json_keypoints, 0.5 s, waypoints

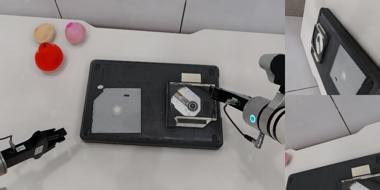R 394 -133 192, 58 30 -75, 0 -93 -37, 19. L 291 225 111, 58 -68 -45, -30 33 -89, 19. Camera 109 16 782, 41 3 -91, 7 -100 0
{"right": {"points": [324.3, -169.3, 282.2, 394.0, -114.5, 198.9, 394.1, -151.1, 184.3]}, "left": {"points": [221.3, 306.5, 165.1, 285.3, 232.0, 93.4, 297.2, 218.9, 128.3]}}

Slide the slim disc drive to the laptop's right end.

{"right": {"points": [323.1, -176.5, 287.3, 393.0, -121.0, 204.7, 393.4, -158.0, 189.7]}, "left": {"points": [220.4, 310.6, 182.1, 285.6, 236.2, 111.2, 297.3, 222.8, 147.6]}}
